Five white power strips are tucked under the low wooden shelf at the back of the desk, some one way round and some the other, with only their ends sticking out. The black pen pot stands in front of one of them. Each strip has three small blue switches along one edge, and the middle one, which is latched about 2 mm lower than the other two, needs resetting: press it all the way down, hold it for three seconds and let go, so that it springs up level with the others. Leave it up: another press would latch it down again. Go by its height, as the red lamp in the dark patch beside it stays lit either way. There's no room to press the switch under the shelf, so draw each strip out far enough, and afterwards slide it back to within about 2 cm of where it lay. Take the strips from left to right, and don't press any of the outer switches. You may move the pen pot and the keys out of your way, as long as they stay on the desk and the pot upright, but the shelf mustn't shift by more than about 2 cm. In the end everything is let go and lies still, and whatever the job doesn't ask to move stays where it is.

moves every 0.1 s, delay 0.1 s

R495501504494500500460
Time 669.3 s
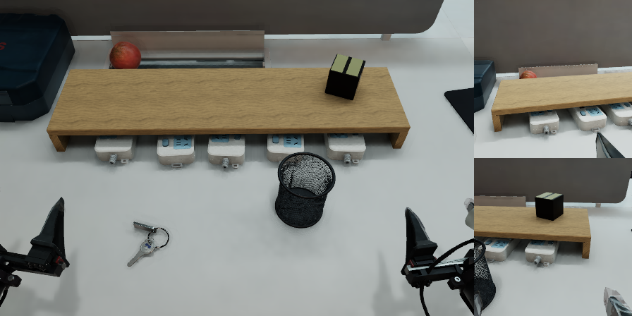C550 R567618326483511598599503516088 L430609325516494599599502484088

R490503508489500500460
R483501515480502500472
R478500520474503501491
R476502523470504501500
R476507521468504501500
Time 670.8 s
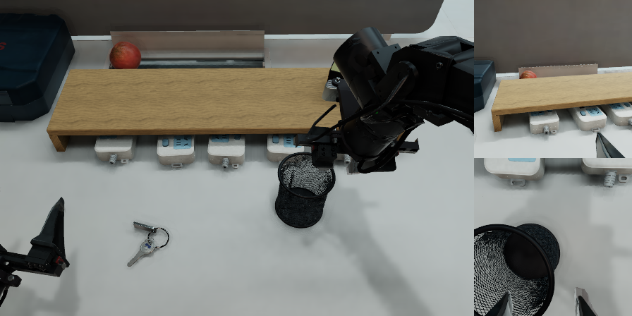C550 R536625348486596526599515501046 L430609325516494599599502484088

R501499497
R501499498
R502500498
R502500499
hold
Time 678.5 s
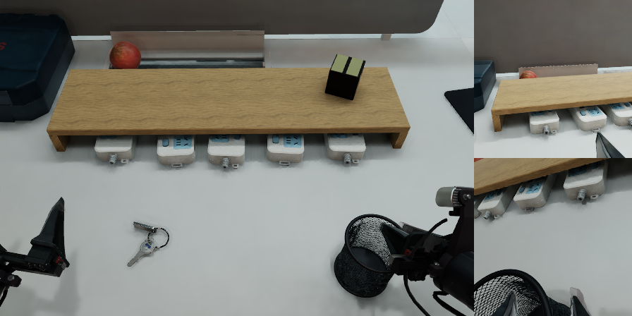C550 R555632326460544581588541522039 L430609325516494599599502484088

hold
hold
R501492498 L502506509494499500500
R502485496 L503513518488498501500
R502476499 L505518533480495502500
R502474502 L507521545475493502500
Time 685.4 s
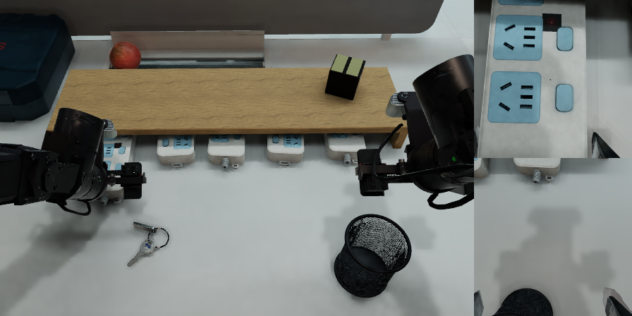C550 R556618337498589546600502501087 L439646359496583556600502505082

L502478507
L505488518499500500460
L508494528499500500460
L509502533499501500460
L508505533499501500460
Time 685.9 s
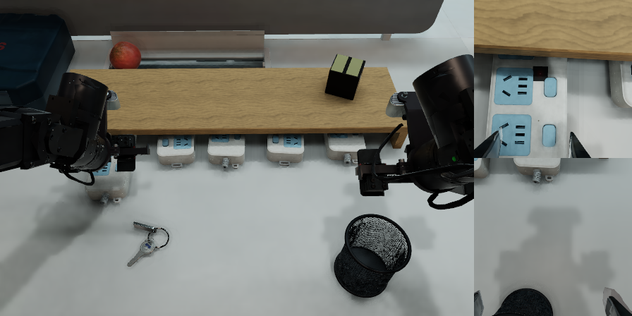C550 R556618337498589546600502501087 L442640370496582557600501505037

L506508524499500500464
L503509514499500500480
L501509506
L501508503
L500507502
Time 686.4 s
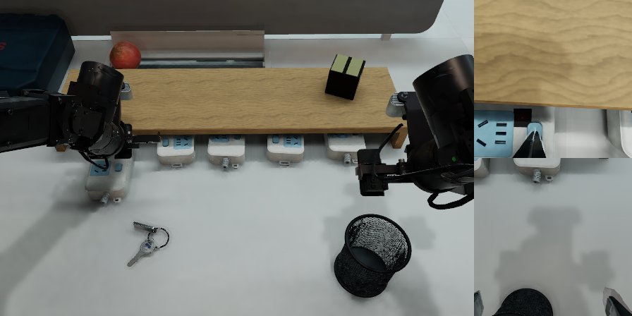C550 R556618337498589546600502501087 L443644377496583555600502504000

L500508501
L500506500
L499506499
L499505498
L499505498
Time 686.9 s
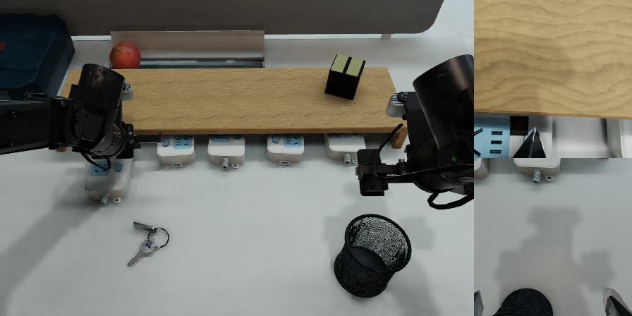C550 R556618337498589546600502501087 L444644378496582557600501505000

L499505497
L499505497
L499505498
L499505497
L499504497
L499504497
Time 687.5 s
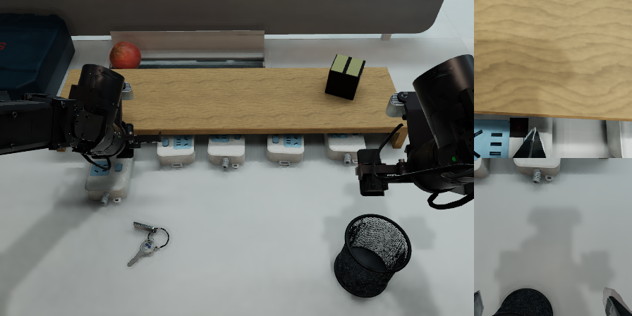C550 R556618337498589546600502501087 L444644378497582558600501505000

L499504497
L499504497
L499504497
L499504497
L499504497
L499504497
L499504497
L499504497
L499504497
L499504497
L499504497
L499504497
L499504497
L499504497
L499504497
L499504497
L499504497
L499504497
L499504497
L499504497
L499504497
L499504497
L499504497
L499504497
L499504497
L499504497
L499504497
L499504497
L499504497
L499504497
L499504497
L499504497
L499495496
L499485495
L496484484499500500540
L495483478501500500540
L494486471502500499540
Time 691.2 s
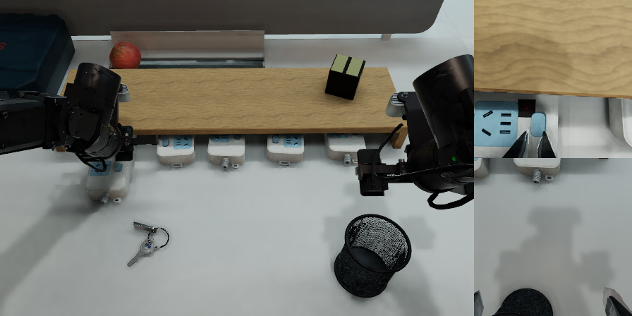C550 R556618337498589546600502501087 L442642372496584555600502505030

L493491465502500500540
L495493470502500500540
L496494479503500499529
L498494489504500499513
L500494496504500499500
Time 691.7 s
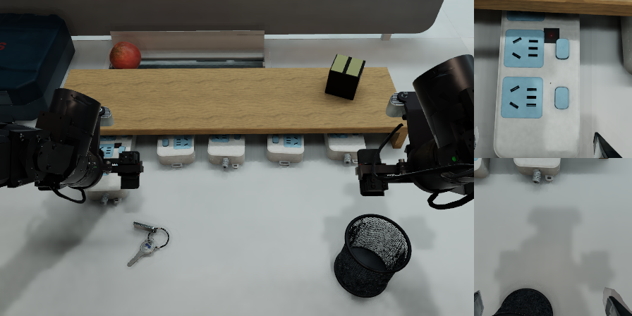C550 R556618337498589546600502501087 L439642357496584554600502504087

L501492502504500499500
L502492504503499499500
L502492504503500499500
L502492504503500500500
L502492504503500500500
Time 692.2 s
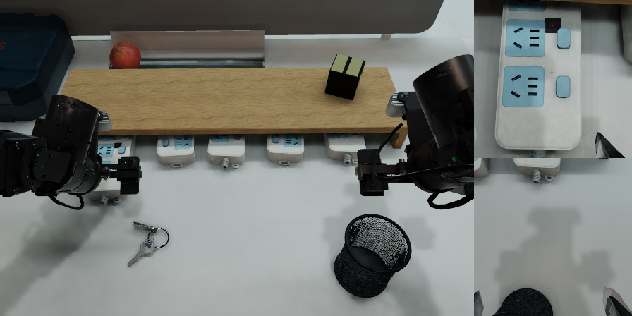C550 R556618337498589546600502501087 L439642357496584554600502504088

L501492504503499499500
L500493504
L501495504
L501497503
hold
hold
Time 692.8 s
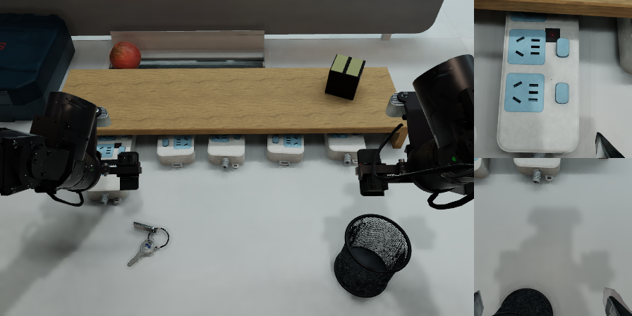C550 R556618337498589546600502501087 L439640358496583556600501505088

hold
L501506501
L502512503500501500500
L501520503
L500524501
L501519501
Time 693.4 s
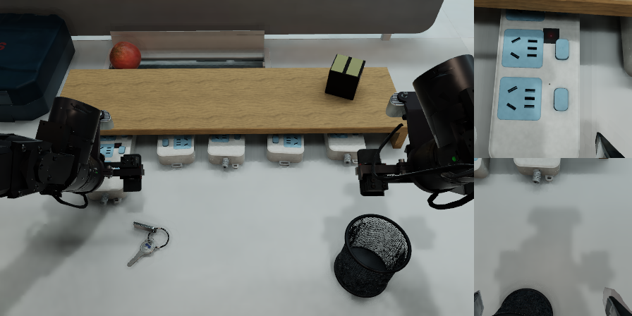C550 R556618337498589546600502501087 L439645359496582557600501505088

L501513501
L501508500500501500475
L501506498499501500475
L501504498499501500486
L501504498499501500494
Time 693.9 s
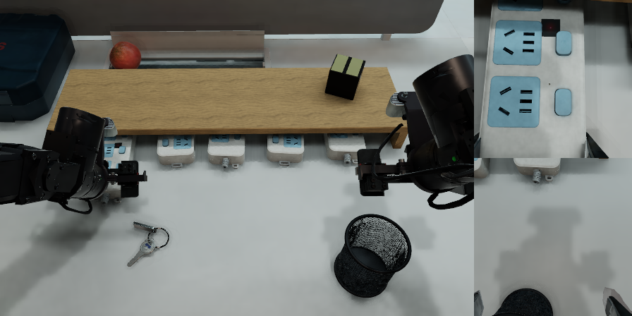C550 R556618337498589546600502501087 L439648360496582557600501505070

L501504497499501500494
L501504498499501500494
L500500503499501500504
L500496507498501500490
L500497523
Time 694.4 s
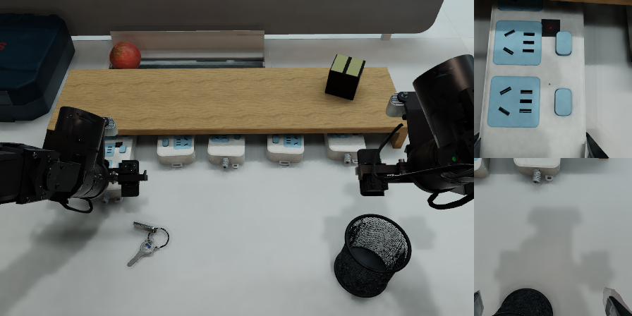C550 R556618337498589546600502501087 L440647361497582557600501504070

L498498537499500500504
L497498544
L497498543
L497500531
L498501521
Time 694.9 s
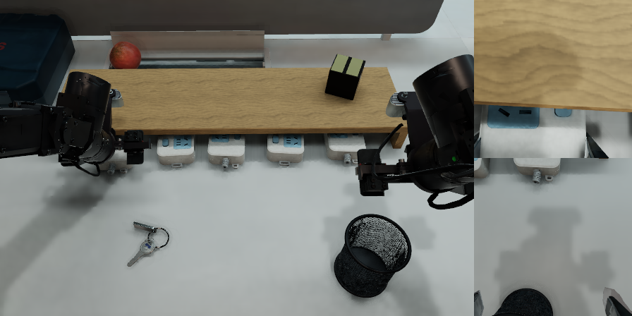C550 R556618337498589546600502501087 L439647379497582556600501505070

L499501509500500501519
L499501502499500501519
L499500500499500500512
hold
hold
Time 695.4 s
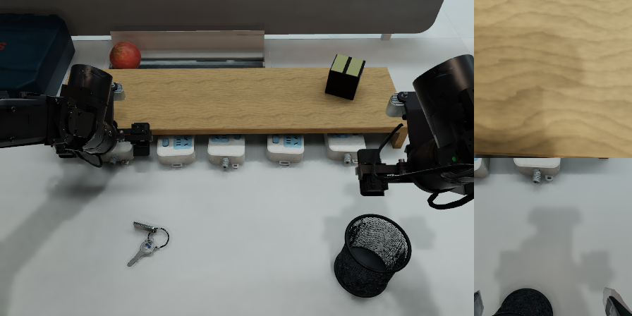C550 R556618337498589546600502501087 L438648382497583556600501504087

hold
hold
hold
hold
hold
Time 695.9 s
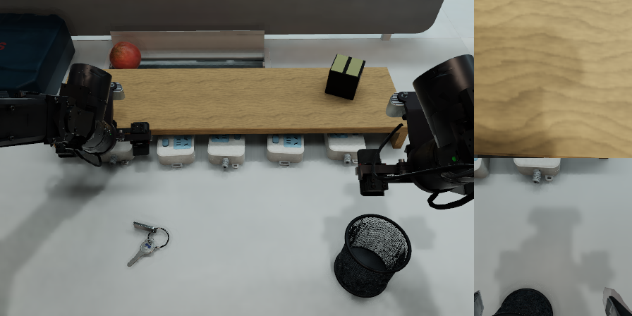C550 R556618337498589546600502501087 L438648382497583556600501504087

hold
L500492493
L500483486
L513474477
L525471471
L543484475
L552497482
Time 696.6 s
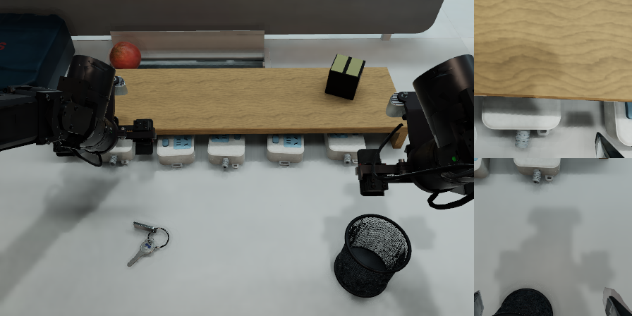C550 R556618337498589546600502501087 L447638373498582556600501503087

L549504488500497501500
L542504491500496501500
L528502495500496501500
L517500497501496501500
L506500498501497501500
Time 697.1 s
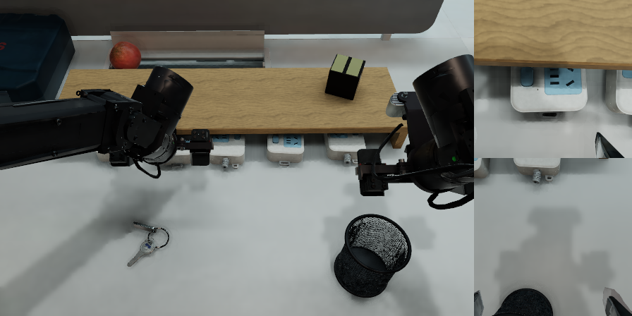C550 R556618337498589546600502501087 L467639369497583556600502504087

hold
hold
hold
hold
hold
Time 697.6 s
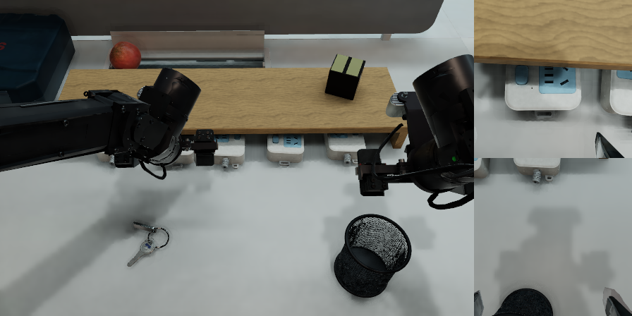C550 R556618337498589546600502501087 L467639369495582556600502505087

hold
hold
hold
L503506505
L505511509
L504518519
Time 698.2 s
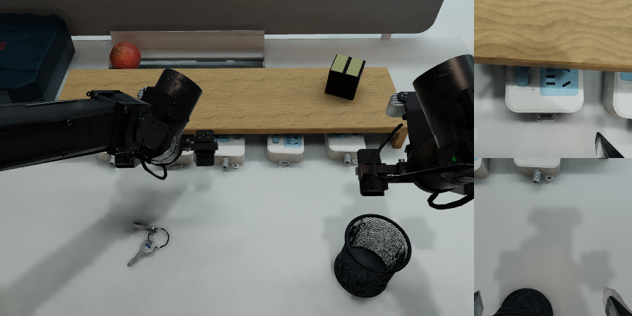C550 R556618337498589546600502501087 L468642370494583555600503506087

L502520527
L501517525
L501512519
L503503511501501498475
L504499505501501498475
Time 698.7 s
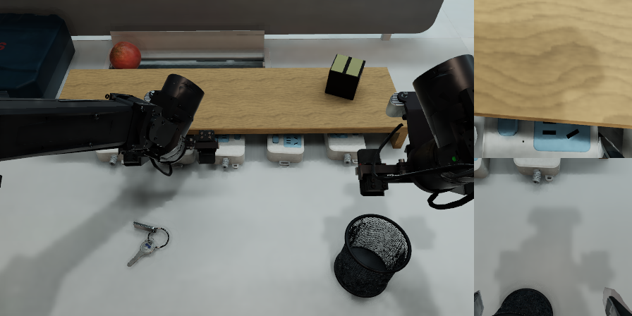C550 R556618337498589546600502501087 L467650379493583555600503507077

L504498502501501499486
L503498502501501499493
L502498502501501499493
L502498502501501499493
L503498493
L503498485
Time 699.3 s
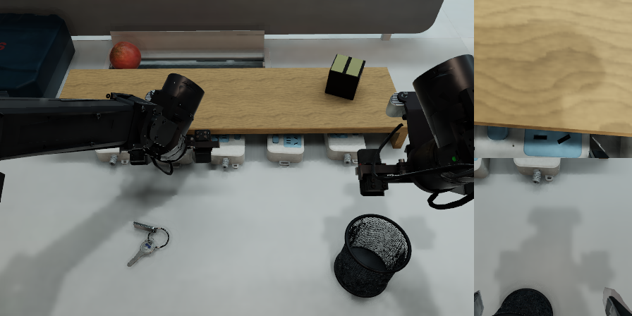C550 R556618337498589546600502501087 L467650379494583556600503507070

L502499471
L503498462
L502498468
L500498478
L499497490
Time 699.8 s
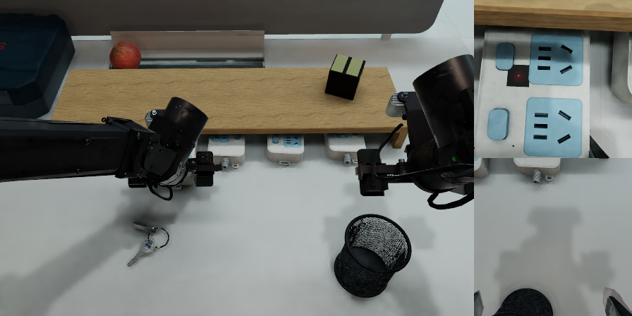C550 R556618337498589546600502501087 L469650365496583556600502504070

L498497497
L498497500
L497497500
L497497500
L498497501
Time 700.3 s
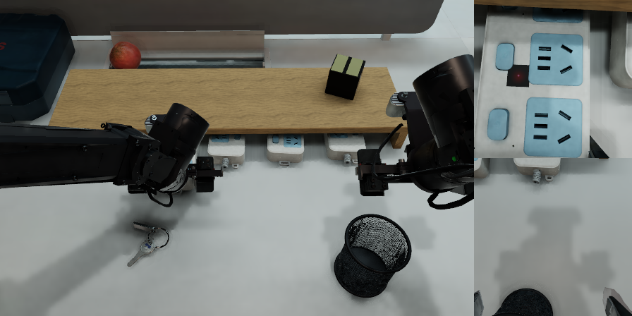C550 R556618337498589546600502501087 L469650363496583555600502505070

L499497501
L499497502
L499498502
L500498501
hold
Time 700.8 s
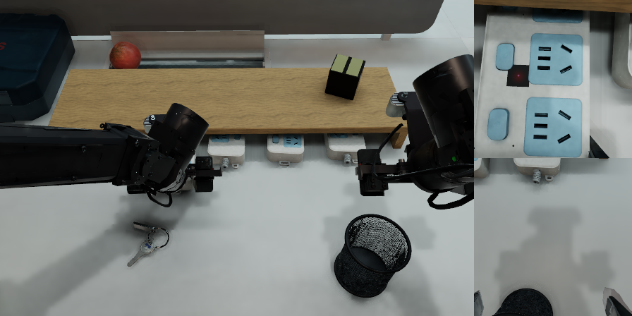C550 R556618337498589546600502501087 L469649363495583556600503505070

hold
hold
hold
L500500501500500500514
L500500501500500500513
L501501499499500500509
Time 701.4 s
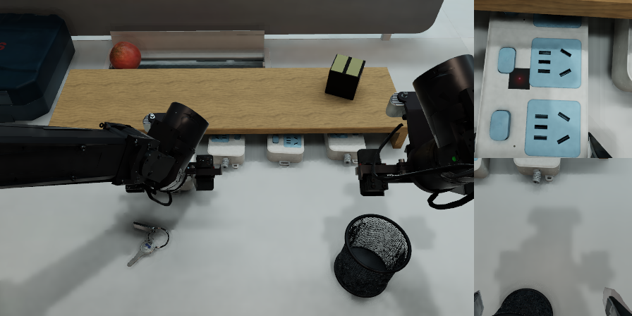C550 R556618337498589546600502501087 L469648365494581558600503506081

L501504497
L500505496
L500505497
L500495497
L500485498
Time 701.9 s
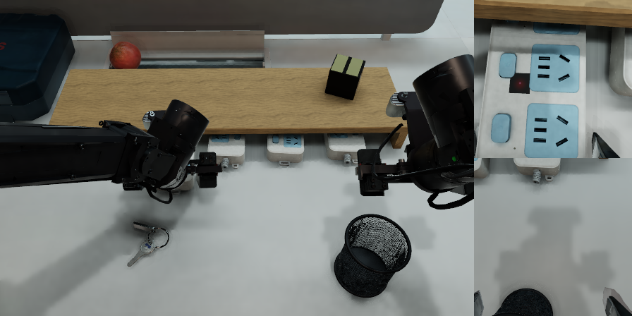C550 R556618337498589546600502501087 L469648364494582556600503506082

L499478502
L499476505
L494486514500501499460
L490494522500501500460
L488501527500501500460
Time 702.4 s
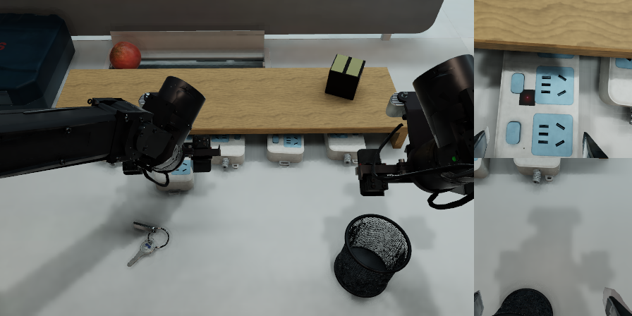C550 R556618337498589546600502501087 L467639370495582557600501507050

L490505526499501501460
L495507519499501500464
L497508512500501500480
L500510505
L502509503
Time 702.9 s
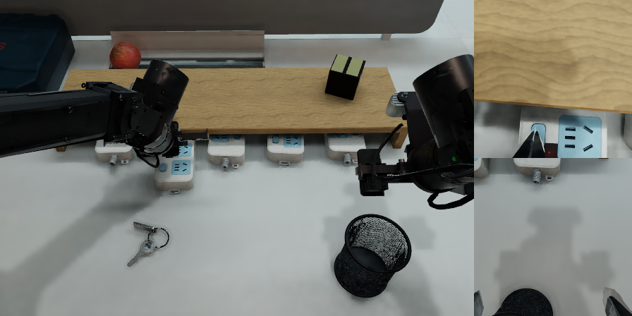C550 R556618337498589546600502501087 L463643377494583556600502507000

L502509501
L501509501
L501506501
L501506499
L500506498
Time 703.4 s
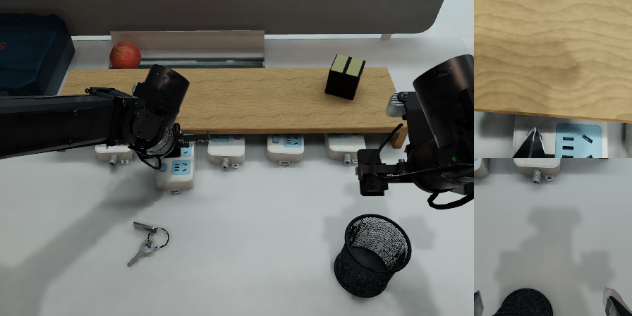C550 R556618337498589546600502501087 L463644378495582557600501507000

L500506498
L500505498
L500505498
L500505497
L500505497
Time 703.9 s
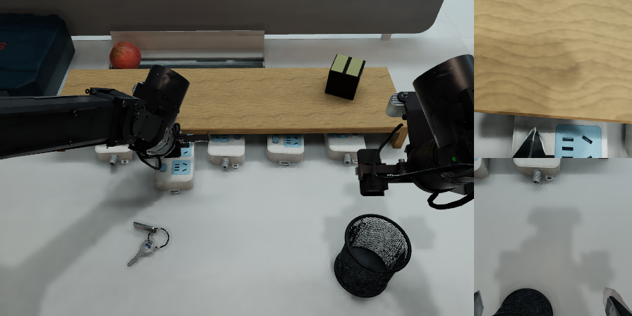C550 R556618337498589546600502501087 L464644378495581558600501507000

L500505498
L500504497
L500504497
L500504497
L500504497
L500504497
L500504497
L500504497
L500504497
L500504497
L499504497
L499504497
L500504497
L500504497
L500504497
L500504497
L499504497
L500504497
L500504497
L500504497
L499504497
L499504497
L500504497
L500504497
L500504497
L500504497
L500504497
L500504497
L500504497
L499504497
L499504497
L500504497
L500504497
L500495497
L500485496
L503484488498501500540
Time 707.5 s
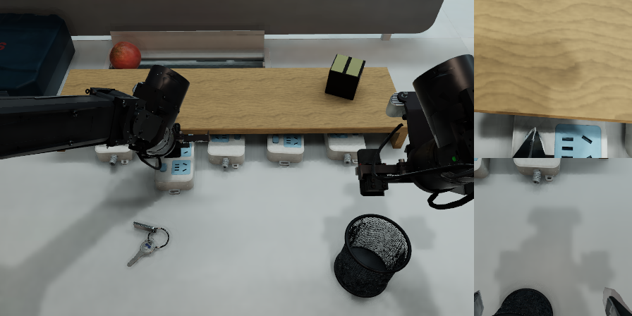C550 R556618337498589546600502501087 L463644377495583556600502506000

L505483483500500500540
L509486478502499499540
L510490473502499500540
L507492478503498500540
L505492485503498500529
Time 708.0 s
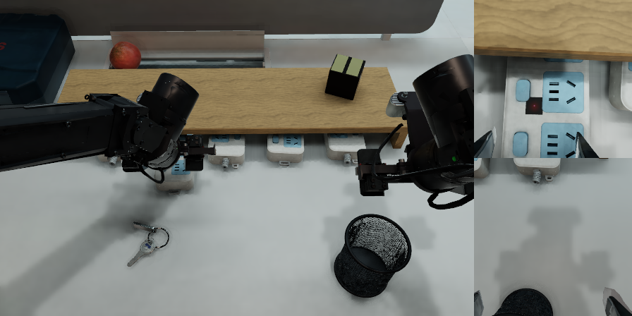C550 R556618337498589546600502501087 L468642366496584554600503504075

L502493493503498499513
L500492498503497499500
L500491502504497499500
L499491503504498500500
L499491504504498500500
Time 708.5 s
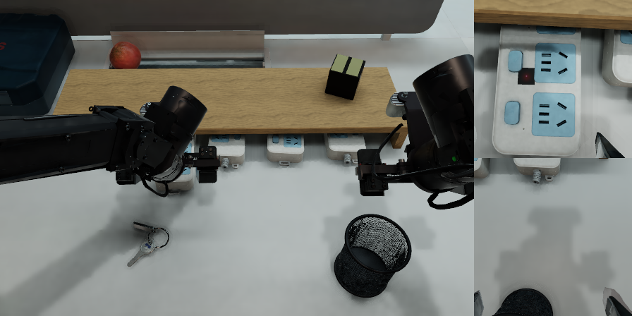C550 R556618337498589546600502501087 L468642362495584554600503505088

L499491505503499499500
L500490505503499499500
L500491504503499499500
L500492504503499499500
L500494504
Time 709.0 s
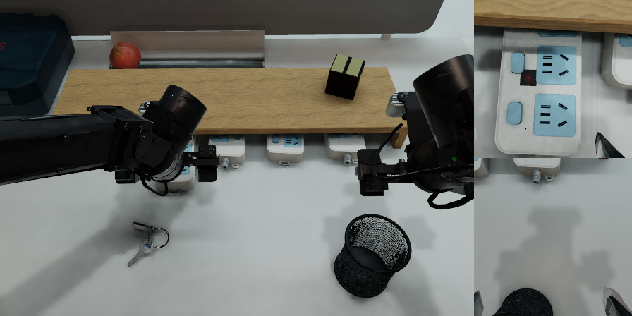C550 R556618337498589546600502501087 L468641363495583555600503505088

L500497502
hold
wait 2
L500506501500501500500
L501512502500502500500
L501519502
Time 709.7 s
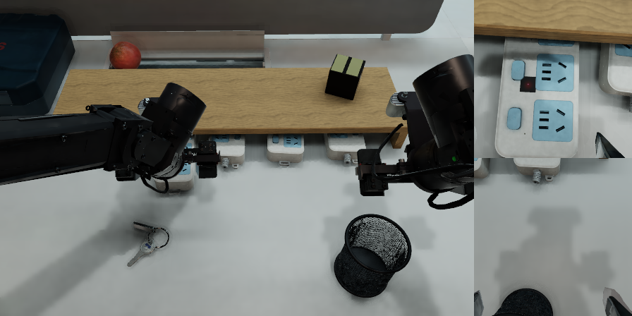C550 R556618337498589546600502501087 L469641364496582558600501506088

L501525501
L501522500
L501516500
L501510500499501500475
L500507499499501500475
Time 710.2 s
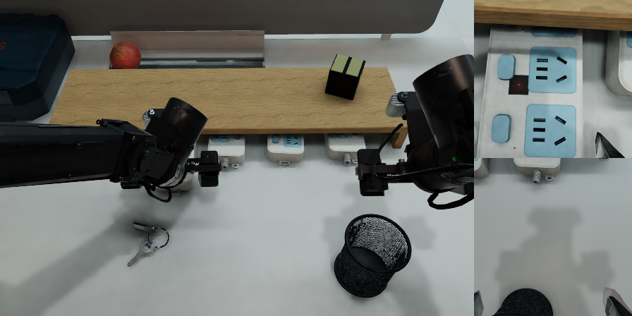C550 R556618337498589546600502501087 L469647365496582558600502505077

L500506497498501500486
L500506497498501500493
L500506497498501500493
L500506497498501500494
L500502501498501500504
L500498504498501500490
L499499515
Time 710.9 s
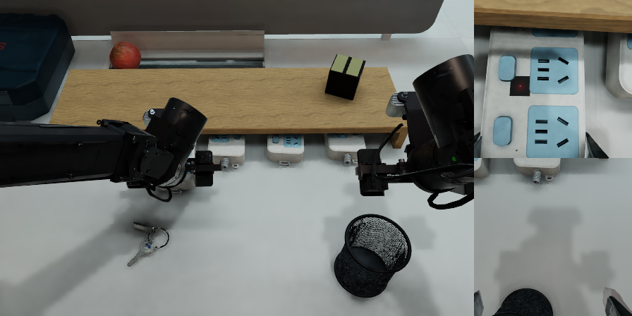C550 R556618337498589546600502501087 L469647366496582557600502505070

L499500525499500501504
L499500530
L498500529500499501490
L498501521
L498502514499500500504
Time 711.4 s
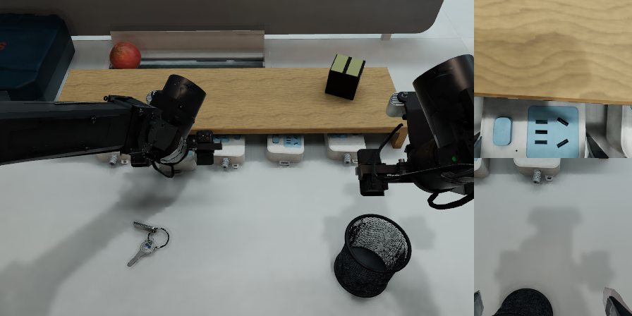C550 R556618337498589546600502501087 L469647378495582557600501506070

L499502506499500501520
L499502502499500501519
L499502499499500501512
hold
hold
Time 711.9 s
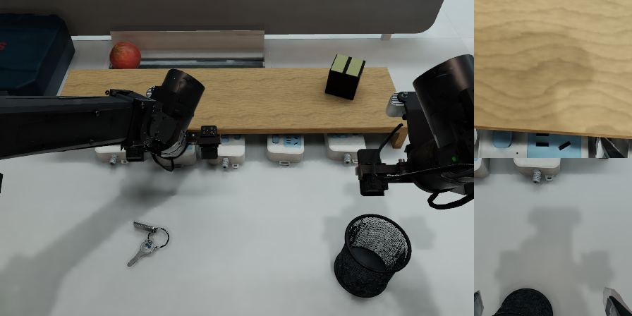C550 R556618337498589546600502501087 L468648380495583556600502506087

hold
hold
hold
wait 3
L501490492500501500500
L501481485500502500500
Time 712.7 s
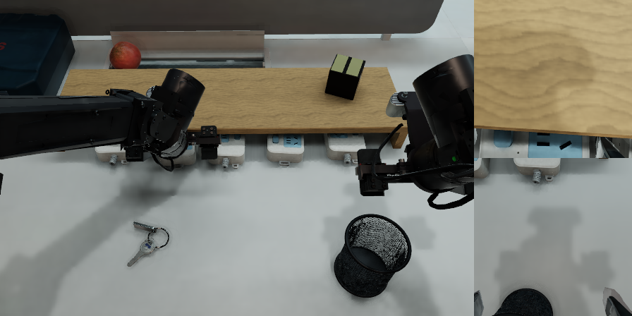C550 R556618337498589546600502501087 L468648379495583555600503506087

L517474477501504500500
L536472472501506499500
L548485476500506499500
L547495487500504499500
L534501494
